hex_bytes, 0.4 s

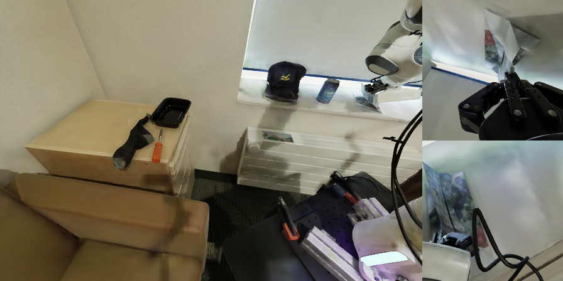R 851 357 806, 41 67 63, -91 31 26, 9. Camera 489, 3 67 74, 100 -4 0

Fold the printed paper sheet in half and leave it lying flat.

7F37FE7F180E7F37F4755
